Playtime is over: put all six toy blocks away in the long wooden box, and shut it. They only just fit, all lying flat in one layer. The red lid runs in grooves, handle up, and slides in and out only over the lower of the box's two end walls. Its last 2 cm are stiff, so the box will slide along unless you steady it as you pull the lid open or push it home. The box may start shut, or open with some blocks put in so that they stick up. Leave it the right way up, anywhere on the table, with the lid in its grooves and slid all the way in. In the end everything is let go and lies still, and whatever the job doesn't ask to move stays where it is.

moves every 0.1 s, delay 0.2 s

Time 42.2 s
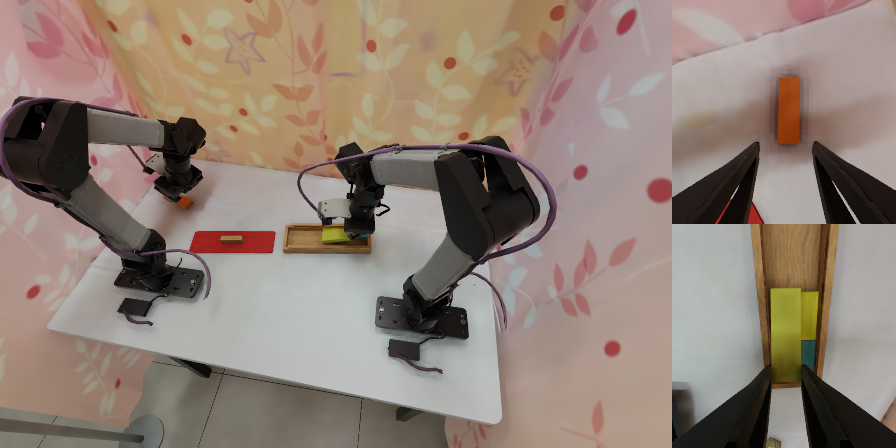C552 R516658366487599506502494600028 L396665395466592519546498589052

hold
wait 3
R506500499500500500490 L500505501
R512500499500499500490 L500510502499501500500
R516500498 L500514502498502500500
R516499499501498499490 L500516502498503500500
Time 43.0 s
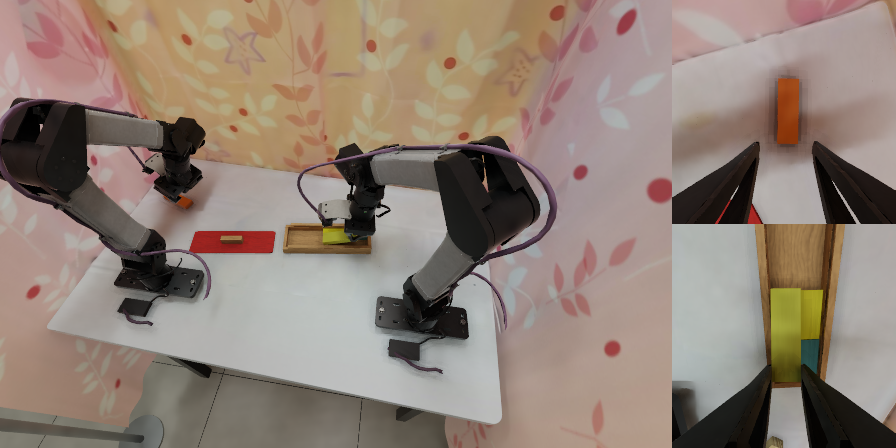C552 R517659364487599505503495600028 L396665395466592521546497589052

R511499499501497499490 L500516502498503500500
R506499500501497499490 L500514503498503500500
R504504501 L500512503
R504507501 L500510503
R504510501 L500509501
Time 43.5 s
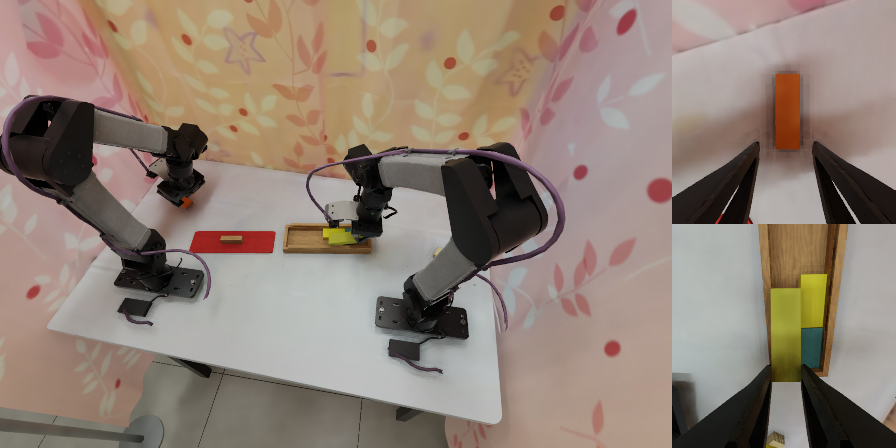C552 R520658364487599506502495600028 L396670396466592520548498588052

R504510501 L500508500
R504511501 L499508500
R504512501 L499508499
R505510502 L499509499
R506508502 L500509499
